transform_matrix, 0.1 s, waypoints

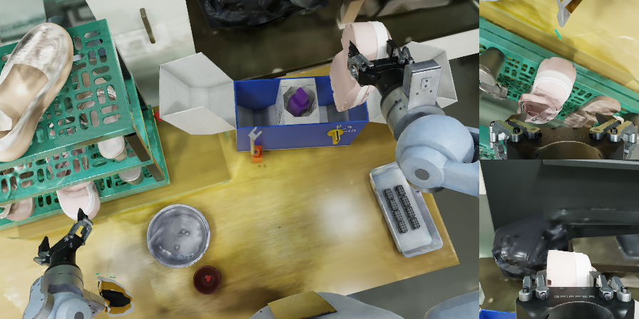R 517 -264 492, 86 -13 -49, -11 -99 7, 56. L 396 435 201, 73 15 -66, -38 90 -22, 103. Camera 170 71 1178, 26 -7 -96, -26 -97 0
right matrix: 0.493 -0.110 0.863 0.517 0.008 -0.991 -0.131 -0.264 0.870 0.071 -0.488 0.492; gripper: 0.056
left matrix: -0.561 -0.381 0.735 0.396 -0.412 0.899 0.152 0.435 -0.718 -0.217 -0.661 0.201; gripper: 0.103

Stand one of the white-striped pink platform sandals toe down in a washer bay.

right matrix: 0.493 -0.196 0.848 0.531 -0.020 -0.977 -0.214 -0.269 0.870 0.089 -0.485 0.485; gripper: 0.015
left matrix: -0.598 -0.237 0.765 0.403 -0.235 0.965 0.116 0.429 -0.766 -0.110 -0.633 0.180
